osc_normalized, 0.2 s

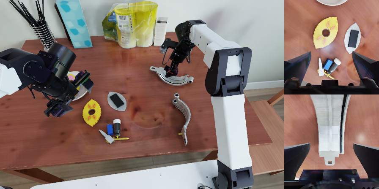R 507 -230 64, 12 27 -96, -87 49 3, 84. L 299 140 169, 31 -11 -94, 60 -74 29, 75. Camera -35 -37 623, 59 -6 -80, -11 -99 0

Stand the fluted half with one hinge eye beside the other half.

[0.016, 0.000, -0.012, 0.001, -0.002, 0.008, -0.92, 0.000, 0.000, 0.000, 0.000, 0.000, 0.000, -0.70]
